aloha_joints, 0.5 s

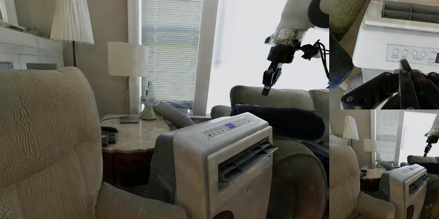R joints -2 -15 -4 -154 -3 150 3, 443 -43 377, 17 -3 -99, 11 99 -2, 0. Camera 336 675 459, 63 -73 -26, -75 -66 4
[-0.032, -0.262, -0.072, -2.688, -0.049, 2.612, 0.057, 0.00]

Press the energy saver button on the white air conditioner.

[-0.053, -0.051, -0.044, -2.668, -0.062, 2.827, 0.170, 0.00]
